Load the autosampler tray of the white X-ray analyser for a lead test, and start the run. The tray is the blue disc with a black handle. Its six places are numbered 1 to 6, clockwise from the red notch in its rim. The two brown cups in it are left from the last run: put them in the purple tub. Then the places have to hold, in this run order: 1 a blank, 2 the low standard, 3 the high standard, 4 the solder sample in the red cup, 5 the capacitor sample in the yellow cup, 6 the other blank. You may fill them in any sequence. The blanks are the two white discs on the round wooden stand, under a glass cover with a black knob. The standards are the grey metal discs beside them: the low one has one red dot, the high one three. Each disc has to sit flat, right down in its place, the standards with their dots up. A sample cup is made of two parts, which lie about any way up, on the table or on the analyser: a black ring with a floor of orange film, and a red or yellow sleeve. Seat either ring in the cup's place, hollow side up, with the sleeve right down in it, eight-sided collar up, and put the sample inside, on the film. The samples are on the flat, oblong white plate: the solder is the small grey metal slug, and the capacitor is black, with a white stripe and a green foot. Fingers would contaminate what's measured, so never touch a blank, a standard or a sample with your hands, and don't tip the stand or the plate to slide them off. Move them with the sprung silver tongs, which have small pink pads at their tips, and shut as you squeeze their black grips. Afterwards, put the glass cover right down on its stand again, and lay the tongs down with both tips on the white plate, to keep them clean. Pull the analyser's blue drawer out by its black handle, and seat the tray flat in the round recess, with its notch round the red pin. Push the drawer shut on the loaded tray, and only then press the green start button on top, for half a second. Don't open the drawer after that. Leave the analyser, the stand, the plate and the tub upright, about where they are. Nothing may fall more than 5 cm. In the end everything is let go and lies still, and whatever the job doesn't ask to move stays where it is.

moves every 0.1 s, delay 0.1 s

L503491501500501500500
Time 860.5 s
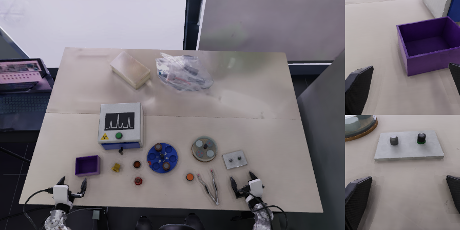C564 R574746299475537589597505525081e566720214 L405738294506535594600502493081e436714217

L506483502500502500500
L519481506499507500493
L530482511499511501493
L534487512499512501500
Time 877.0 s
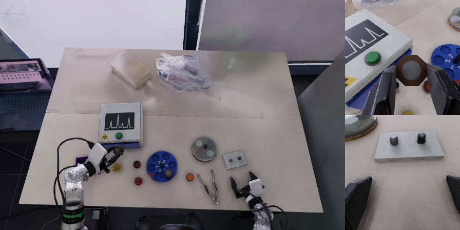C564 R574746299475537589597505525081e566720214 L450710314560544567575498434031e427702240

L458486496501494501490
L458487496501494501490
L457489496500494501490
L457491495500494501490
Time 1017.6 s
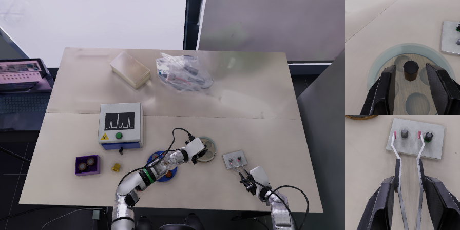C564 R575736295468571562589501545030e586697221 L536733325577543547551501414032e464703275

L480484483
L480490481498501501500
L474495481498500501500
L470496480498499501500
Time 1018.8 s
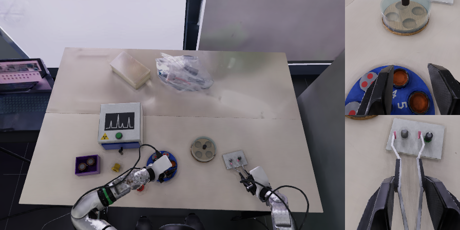C564 R575736295468571562589501545030e586697221 L503731304572554543552499414038e432696258

L468497482500500502500
L469497481500501501500
L469497480500501501500
L469498481500501502500
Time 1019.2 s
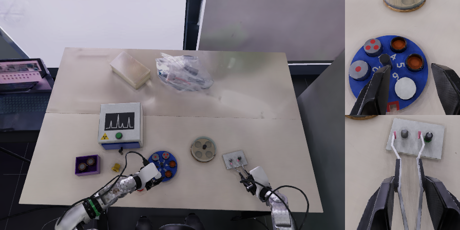C564 R575736295468571562589501545030e586697221 L490732297570558542552498415044e426688248

L470497482500501502500
L471498483
L473499485501500501500
L479499490
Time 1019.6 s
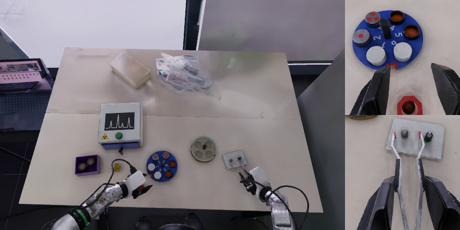C564 R575736295468571562589501545030e586697221 L479732289568561540552498415044e423677240

L482503492500500502500
L484508493
L484510493
L485510493
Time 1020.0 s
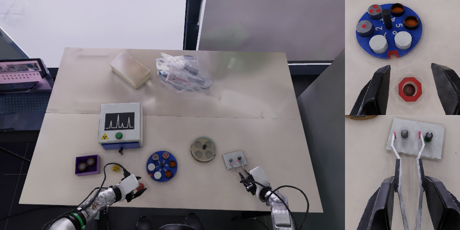C564 R575736295468571562589501545030e586697221 L474733287569561540551499414044e424672238

L487509494499499503500
L488508494498499503500
L487508494498499503500
L487509494498499503500
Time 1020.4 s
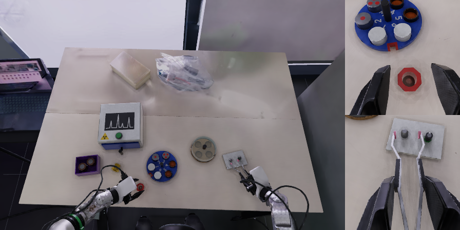C564 R575736295468571562589501545030e586697221 L472734285568561540551499414044e424671237

L488508495498500503500
L490507496
L491506497
L493505497
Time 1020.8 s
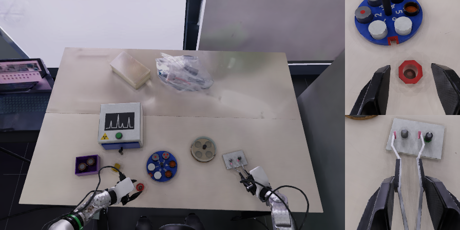C564 R575736295468571562589501545030e586697221 L470735285568562540551499414044e424671237

L494505497
L494505497
L494505497
L495503498
